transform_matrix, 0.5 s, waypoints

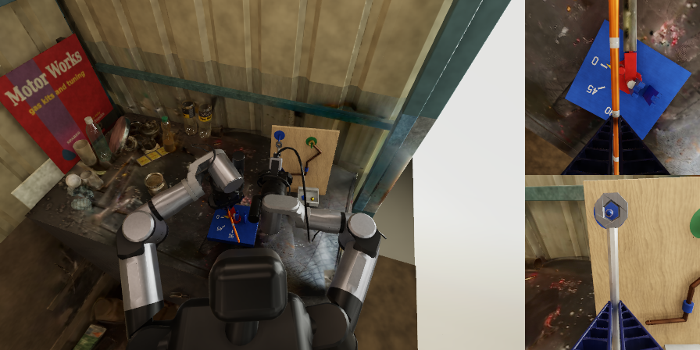R 594 -148 221, 96 -16 -21, -17 -99 0, 9. L 446 52 157, 20 6 -98, 30 -95 1, 7. Camera -115 -40 1040, 63 -4 -78, -6 -100 0
right matrix: 0.212 -0.166 0.963 0.594 -0.032 -0.986 -0.163 -0.148 0.977 0.004 -0.214 0.221; gripper: 0.009
left matrix: 0.933 0.303 0.197 0.446 0.297 -0.953 0.057 0.052 0.205 0.005 -0.979 0.157; gripper: 0.007

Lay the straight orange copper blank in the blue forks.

right matrix: 0.214 -0.168 0.962 0.603 -0.032 -0.986 -0.165 -0.147 0.976 0.004 -0.216 0.215; gripper: 0.000
left matrix: 0.918 0.393 0.052 0.435 0.392 -0.920 0.021 0.057 0.056 0.001 -0.998 0.140; gripper: 0.000
